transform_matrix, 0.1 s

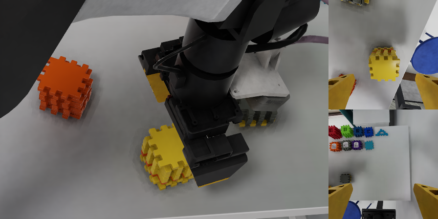R 276 -352 301, 46 1 -89, 0 -100 -2, 94. L 157 6 78, 2 -3 -100, -97 -24 -1, 93. Camera -247 215 721, 54 -24 -81, -15 -97 19
right matrix: 0.889 0.000 0.458 0.276 -0.008 -1.000 0.015 -0.352 0.458 -0.017 -0.889 0.301; gripper: 0.094
left matrix: 0.238 -0.971 0.018 0.157 -0.971 -0.239 -0.028 0.006 0.031 -0.011 -0.999 0.078; gripper: 0.093

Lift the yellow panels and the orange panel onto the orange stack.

right matrix: 0.889 0.001 0.459 0.276 -0.006 -1.000 0.015 -0.352 0.459 -0.016 -0.888 0.302
left matrix: 0.244 -0.970 0.011 0.158 -0.970 -0.245 -0.003 0.009 0.005 -0.010 -1.000 0.052; gripper: 0.094
